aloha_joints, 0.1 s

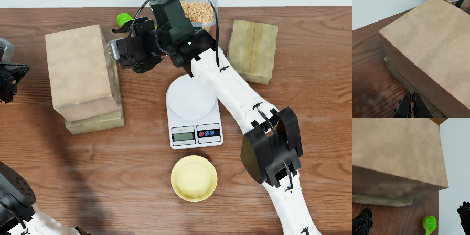R joints 35 139 129 -28 -35 -72, 485 180 209, 24 83 -50, 74 18 64, 69. L joints 37 112 95 -51 52 60, 425 409 213, 67 -48 -57, -56 -83 4, 0. Camera 39 34 921, 35 2 -94, 0 -100 -2
[0.641, 1.950, 1.655, -0.889, 0.906, 1.046, 0.00, 0.611, 2.422, 2.257, -0.485, -0.612, -1.255, 0.77]

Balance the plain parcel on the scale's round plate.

[0.640, 1.972, 1.654, -0.891, 0.924, 1.049, 0.00, 0.619, 2.460, 2.291, -0.507, -0.611, -1.252, 0.79]
